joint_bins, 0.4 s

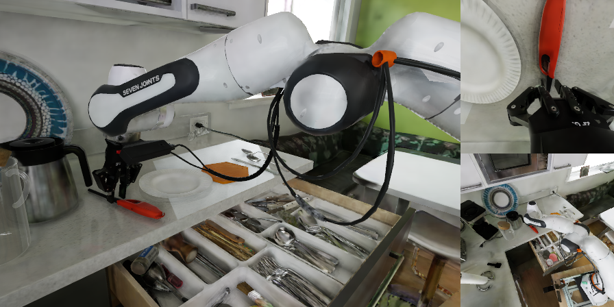R joints 34 61 -11 -53 14 123 -4, 726 411 21, 11 13 -98, -45 89 7, 34. Camera -12 527 379, 80 -52 -31, -53 -85 4

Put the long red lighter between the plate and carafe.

131 103 126 103 127 127 127 96
